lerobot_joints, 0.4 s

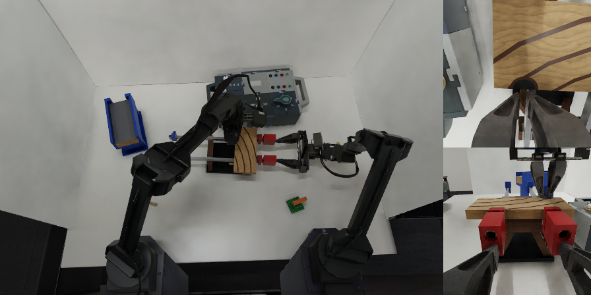R joints -17 48 25 -101 -92 15, 353 -180 93, 8 100 0, 100 -8 1, 66. L joints -37 38 -19 0 70 58, 415 -11 116, 0 -1 -100, -100 9 0, 6. Camera -20 32 1017, 39 -1 -92, -4 -100 -1
{"right_j1.pos": -17.1, "right_j2.pos": 47.9, "right_j3.pos": 25.4, "right_j4.pos": -100.9, "right_j5.pos": -92.0, "right_j6.pos": 15.3, "right_grip.pos": 98, "left_j1.pos": -37.0, "left_j2.pos": 37.9, "left_j3.pos": -18.8, "left_j4.pos": -0.2, "left_j5.pos": 70.1, "left_j6.pos": 57.9, "left_grip.pos": 9}

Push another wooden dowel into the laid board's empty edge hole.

{"right_j1.pos": -17.1, "right_j2.pos": 47.9, "right_j3.pos": 25.4, "right_j4.pos": -100.9, "right_j5.pos": -92.0, "right_j6.pos": 15.3, "right_grip.pos": 100, "left_j1.pos": -37.3, "left_j2.pos": 38.0, "left_j3.pos": -19.0, "left_j4.pos": 0.3, "left_j5.pos": 69.8, "left_j6.pos": 57.8, "left_grip.pos": 0}
